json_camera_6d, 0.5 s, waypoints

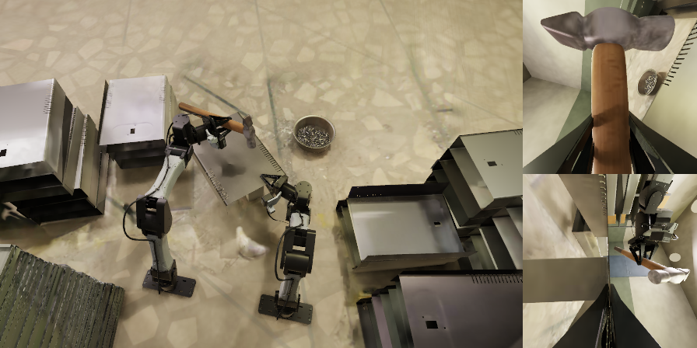R 9 14 1319, -83 -49 27, 2 -51 -86, 3. L -121 -188 1282, 90 -35 26, 11 76 64, 39. Camera 1364, 0 -53 -85
{"right": {"position": [0.009, 0.014, 1.319], "rotation": [-0.557, 0.705, -0.438, 0.023, -0.515, -0.857], "gripper": 0.003}, "left": {"position": [-0.121, -0.188, 1.282], "rotation": [0.417, 0.545, -0.727, 0.114, 0.762, 0.637], "gripper": 0.039}}

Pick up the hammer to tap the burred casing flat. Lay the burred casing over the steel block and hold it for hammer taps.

{"right": {"position": [0.029, -0.005, 1.336], "rotation": [-0.667, 0.630, -0.398, 0.021, -0.519, -0.855], "gripper": 0.000}, "left": {"position": [-0.124, -0.182, 1.262], "rotation": [0.419, 0.568, -0.708, 0.116, 0.740, 0.662], "gripper": 0.000}}
